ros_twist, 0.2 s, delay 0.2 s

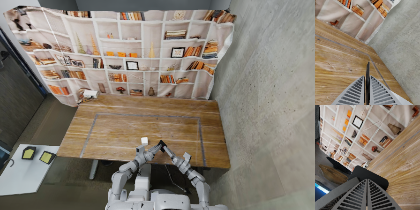R 488 -2 133, 72 70 -4, 38 -44 -81, 0. L 496 44 148, 70 -67 -26, -41 -67 62, 8. Camera -69 68 1366, 63 0 -78, 3 -100 2

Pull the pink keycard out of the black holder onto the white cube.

right_twist: {linear: {x: 0.015, y: 0.004, z: 0.008}, angular: {x: 0.00, y: 0.00, z: 0.00}}
right_gripper: {position: 0.000}
left_twist: {linear: {x: 0.000, y: 0.000, z: 0.000}, angular: {x: 0.00, y: 0.00, z: 0.00}}
left_gripper: {position: 0.000}
